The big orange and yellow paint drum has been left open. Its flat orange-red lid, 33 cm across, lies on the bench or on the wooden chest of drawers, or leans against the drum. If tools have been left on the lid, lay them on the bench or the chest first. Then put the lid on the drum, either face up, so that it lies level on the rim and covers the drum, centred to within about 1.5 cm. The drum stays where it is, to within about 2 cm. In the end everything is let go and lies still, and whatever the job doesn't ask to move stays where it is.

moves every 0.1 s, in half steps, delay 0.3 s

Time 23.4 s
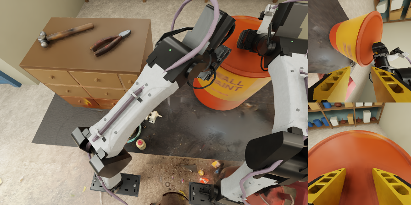C563 R588602367522555580596500473056 L544591332557562553546422542044

R494542498
R493540496494498501500
R494526494
R494520494
R494520494493500503500
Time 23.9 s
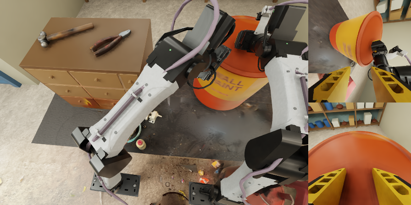C563 R587604368522553582597500474056 L544591332557562553546422542044

R496520495493500503500
R498520499493500503500
R499514494
R498510492496500502500
R499512487
R498514482
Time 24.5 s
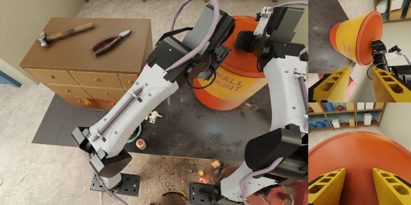C563 R587605369522552582597500474056 L544591332557562553546422542044

R498518484494498501500
R501520484493500503500
R504520491493500503500
R505520496493500503500
R505516496494500501500
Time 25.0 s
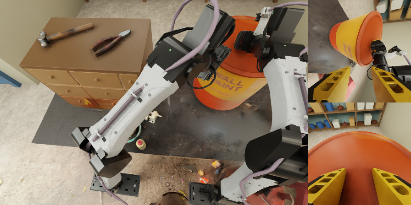C563 R587605369522552583597500475056 L544591332557562553546422542044

R505514496
R504512491
R503510485
R504514483
R502520482493498503500
R503520485493498503500
R506520487494500501500
R507520490493500500500
R508520491493500500500
R507520490494500501500
R508520491494500501500
R507520490493500500500
R507520490492500502500
R507520490494500501500
R506518492494502501500
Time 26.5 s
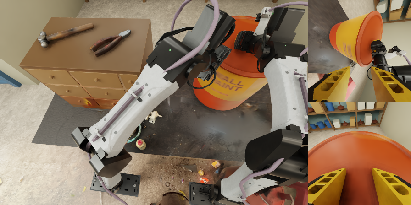C563 R587605369521552583597500475056 L544591332557562553546422542044

R506518492493502500500
R504518493493502500500
R505516496
R504514498
R504514498
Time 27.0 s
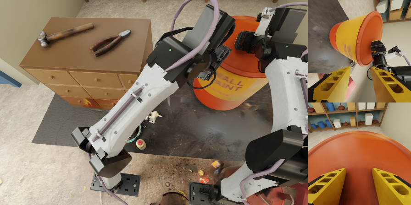C563 R587605368520552583597501476056 L544591332557562553546422542044

R504514498
R504512498
R503514499
R503512499
R503512499
R503512499
R503512499
R503512499
R503512499
R502496497498502499500
R500480493
R491416463509502497500
R483354438521502494500
R474330394526502493500
R467306365537504491500
R463332339536506493500
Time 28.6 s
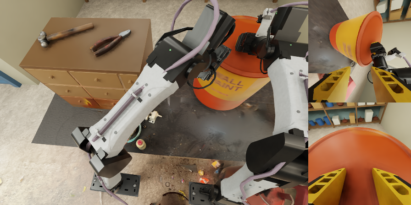C563 R587605363520558579597500476056 L544591332557562553546422542044

R463384331528506494500
R470448350514506500500
R475484371505506503500
R489516430496506507500
R499534480490504508500
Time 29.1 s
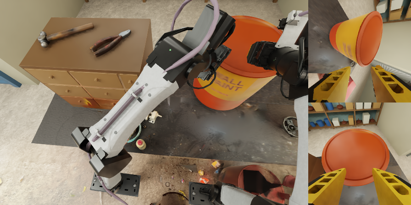C563 R581588332524555580596498473056 L544591332557562553546422542044

R502514508498502506500
R500490514508502503500
R497462512517500499500
R497450512520500499500
R497450512520500499500
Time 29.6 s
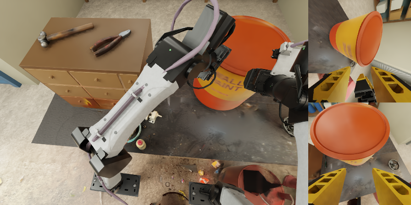C563 R580601319523569569595498470056 L544591332558562553546422542044

R497448512520500499500
R494452508517500499500
R494456506514500500500
R495460504513500499500
R496468502510500499500
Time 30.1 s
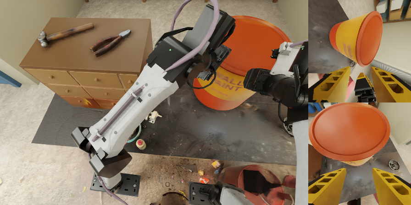C563 R580601320523568570595499470056 L544591332558562553546422542044

R497484501
R497496501
hold
hold
hold
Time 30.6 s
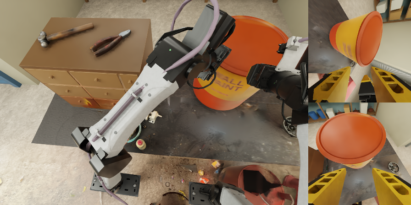C563 R581596320524563574595500469056 L544591332558562553546422542044

hold
hold
hold
hold
hold
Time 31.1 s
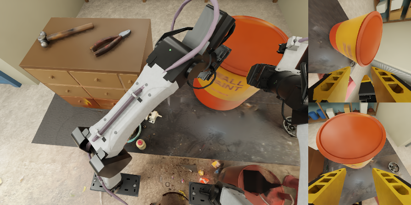C563 R580596320524563574595500469056 L544591332558562553546422542044

hold
hold
hold
hold
hold
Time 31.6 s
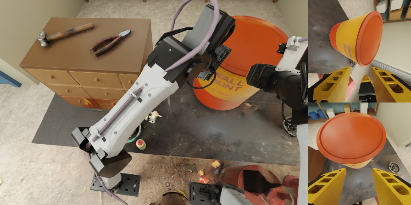C563 R580596320524563574595500469056 L544591332558562553546422542044

done
